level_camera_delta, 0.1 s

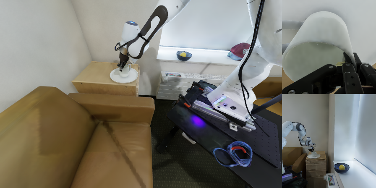R -150 392 663, -30 94 14, -36 2 -93, 8. Camera 674, 4 72 70, 100 -6 0

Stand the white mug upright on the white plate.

R497500501500500501496
